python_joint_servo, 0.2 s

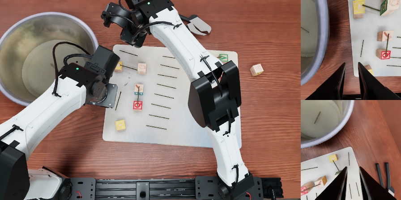R joints 31 133 125 -57 -8 -38, 466 48 138, 29 32 -90, 92 -36 16, 26. L joints -27 89 58 -50 -6 -17, 271 133 97, 19 2 -98, -17 -98 -5, 28. Camera 16 -7 856, 31 -1 -95, -1 -100 1
right.servo_j([0.547, 2.328, 2.179, -0.994, -0.139, -0.671])
right.gripper.move(0.026)
left.servo_j([-0.468, 1.551, 1.009, -0.869, -0.113, -0.289])
left.gripper.move(0.028)

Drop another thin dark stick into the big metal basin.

right.servo_j([0.476, 2.244, 2.083, -1.010, -0.087, -0.811])
right.gripper.move(0.027)
left.servo_j([-0.482, 1.733, 1.154, -0.935, -0.038, -0.269])
left.gripper.move(0.027)
